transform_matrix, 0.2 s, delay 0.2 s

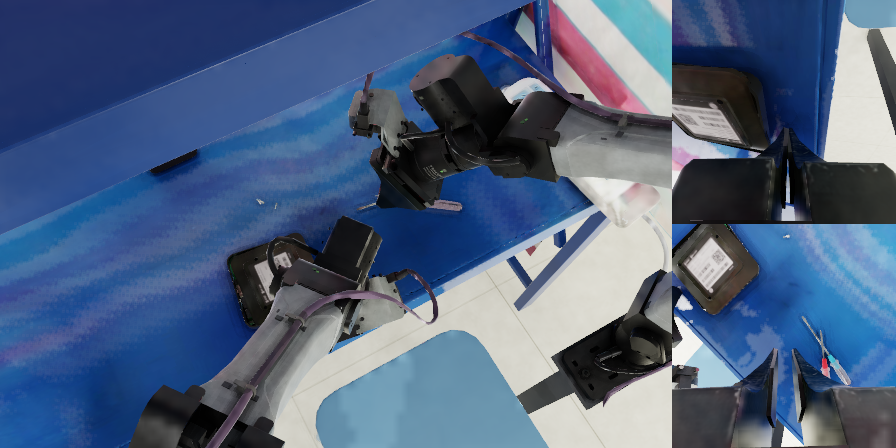R 318 -91 106, 41 58 -70, 72 -68 -14, 14. L 234 94 18, 21 -2 -98, -97 14 -21, 0. Camera 14 144 841, 37 -20 -91, -47 -88 0
right matrix: 0.559 0.718 0.414 0.318 0.450 -0.682 0.576 -0.091 0.697 -0.136 -0.704 0.106; gripper: 0.014
left matrix: -0.141 -0.968 0.206 0.234 -0.990 0.140 -0.020 0.094 -0.009 -0.207 -0.978 0.018; gripper: 0.000

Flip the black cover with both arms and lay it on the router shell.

right matrix: 0.833 0.422 0.358 0.315 0.284 -0.882 0.377 -0.067 0.475 -0.212 -0.854 0.094; gripper: 0.011
left matrix: -0.140 -0.968 0.206 0.234 -0.990 0.139 -0.020 0.094 -0.009 -0.207 -0.978 0.018
